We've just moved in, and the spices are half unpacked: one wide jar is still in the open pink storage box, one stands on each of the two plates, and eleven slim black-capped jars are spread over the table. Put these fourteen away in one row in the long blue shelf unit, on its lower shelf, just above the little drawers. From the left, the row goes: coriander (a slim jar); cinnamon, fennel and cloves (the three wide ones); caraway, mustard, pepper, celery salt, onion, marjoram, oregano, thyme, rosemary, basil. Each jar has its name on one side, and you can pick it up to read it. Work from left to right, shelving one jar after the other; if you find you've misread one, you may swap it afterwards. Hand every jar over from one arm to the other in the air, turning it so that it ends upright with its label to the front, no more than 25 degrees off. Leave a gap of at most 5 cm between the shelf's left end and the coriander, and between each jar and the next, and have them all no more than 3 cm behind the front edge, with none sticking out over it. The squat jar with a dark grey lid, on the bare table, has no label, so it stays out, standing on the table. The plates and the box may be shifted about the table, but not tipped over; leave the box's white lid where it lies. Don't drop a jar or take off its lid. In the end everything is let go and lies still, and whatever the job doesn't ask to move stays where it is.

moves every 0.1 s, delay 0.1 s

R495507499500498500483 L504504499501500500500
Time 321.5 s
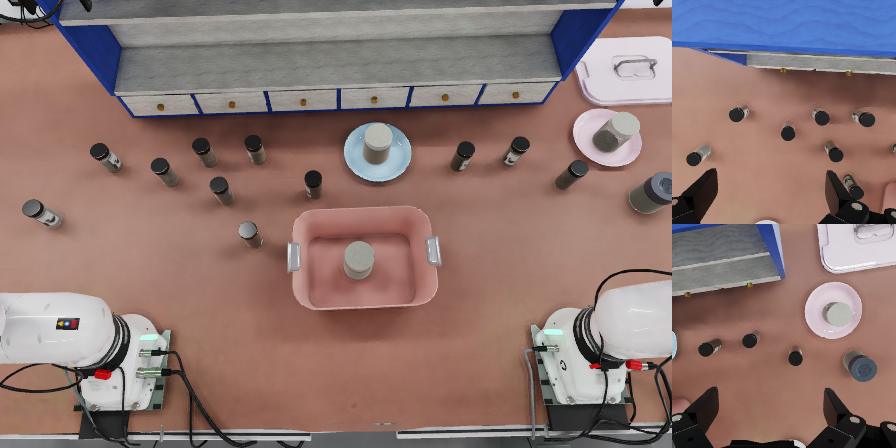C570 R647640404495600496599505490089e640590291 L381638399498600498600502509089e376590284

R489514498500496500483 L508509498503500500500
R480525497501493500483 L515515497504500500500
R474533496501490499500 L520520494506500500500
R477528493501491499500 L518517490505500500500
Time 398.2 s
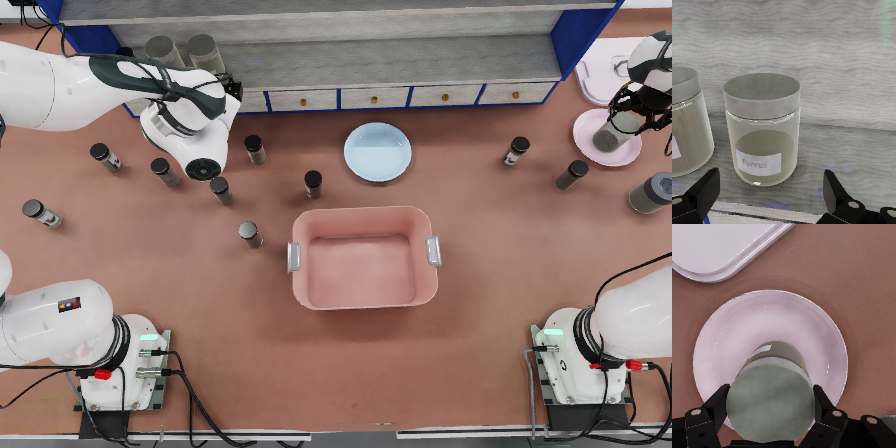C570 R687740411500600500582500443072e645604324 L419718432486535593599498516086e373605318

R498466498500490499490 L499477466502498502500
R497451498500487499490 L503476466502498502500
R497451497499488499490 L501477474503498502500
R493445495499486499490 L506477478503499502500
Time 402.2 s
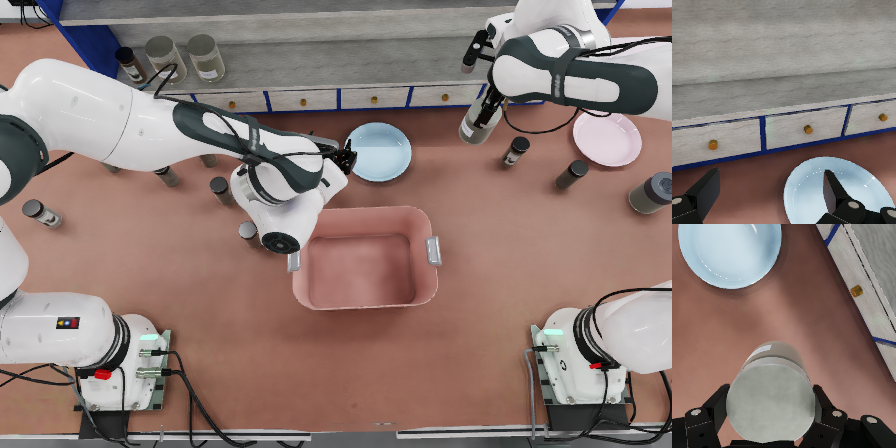C570 R580706396496600499541502591072e629592296 L498713386525542588597497474086e392608319

R460491504501481495490 L532495491499502504500
R462491505501482495490 L531495492499502504500
R461491506501481495490 L531495492499502504500
R460491506501481495490 L531495492499502504500
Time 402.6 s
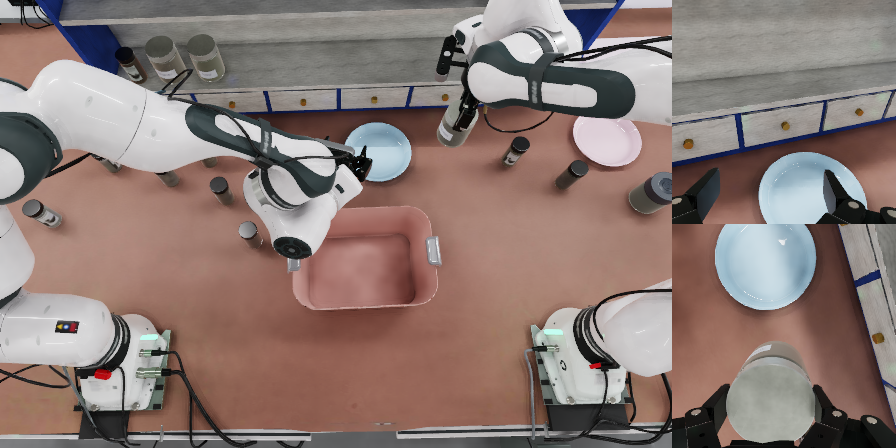C570 R566706394495600499524502597072e625593299 L507713383529542586595497470086e395611322

R462491506502482495490 L529496493499502504500
R460491506502482495490 L528496494499501504500
R459490506502481495490 L527496494499501504500
R461490506502482494490 L525496495499501504500
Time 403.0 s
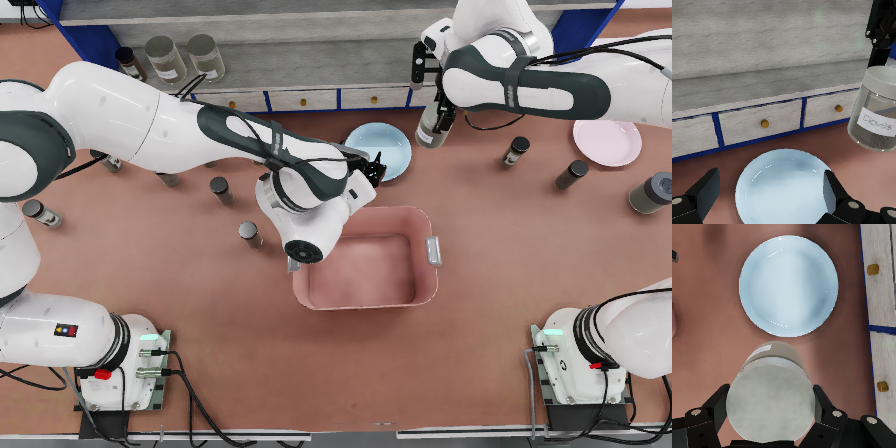C570 R553706392495600498505502600072e621595302 L515713379532543584594497466086e398613324

R464490507502484495490 L523497496499501504500
R470491508502486495490 L520497497500501504500
R476491509502488495490 L517497499500500505500e514503496
R481491509503490495490 L514496500500500505500e513502495
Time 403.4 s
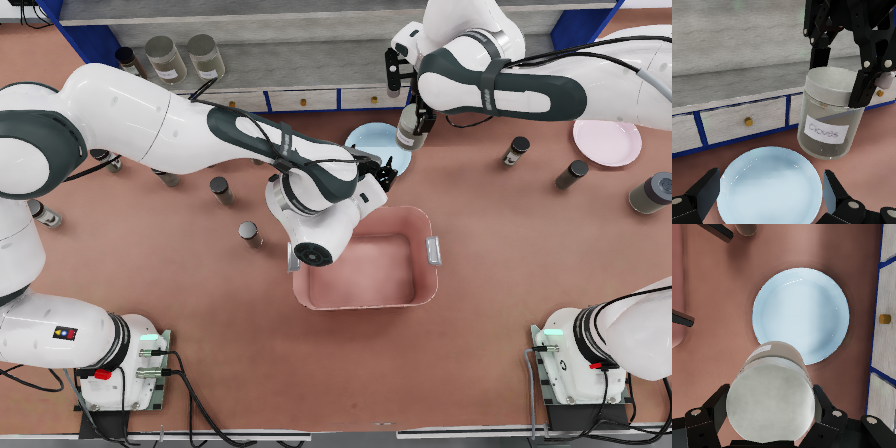C570 R541705391495600498490502599072e617597305 L521713377534544583593496463086e400615325

R489491509503493495490 L511495501500499504500
R491491509503494495490 L510495501500500504500
R493491508502495495490 L509495501500500504500
R493491508502495495490 L508496502500500504500
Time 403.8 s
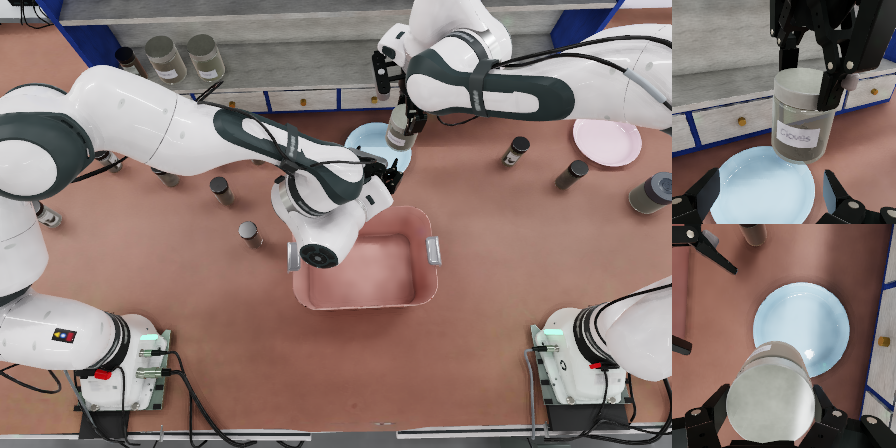C570 R537705391495600498484502599072e615599307 L523713376535544583593497463086e402616325

R493491508503495495490 L509496502500500504500
R493491508503495495490 L509496501500500504500
R493491508503495495490 L510496501500500504500
R495491508503496495490 L509496501500500504500
